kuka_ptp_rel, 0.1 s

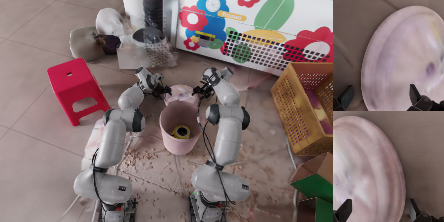R joints -16 64 6 -60 29 113 -26, 741 -284 34, -1 56 -83, -4 -83 -55, 89. L joints -10 70 -6 -53 -34 124 8, 753 -48 30, -2 -56 -83, -3 -83 56, 89. Camera -186 2 1274, 54 -3 -84, -3 -100 2

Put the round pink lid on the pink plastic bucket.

R: PTP_REL {A1 0.07, A2 0.10, A3 0.03, A4 -0.13, A5 0.04, A6 0.25, A7 -0.06}
R: GRIP(88.7)
L: PTP_REL {A1 -0.09, A2 0.33, A3 -0.01, A4 0.33, A5 0.01, A6 0.05, A7 -0.04}
L: GRIP(89.1)
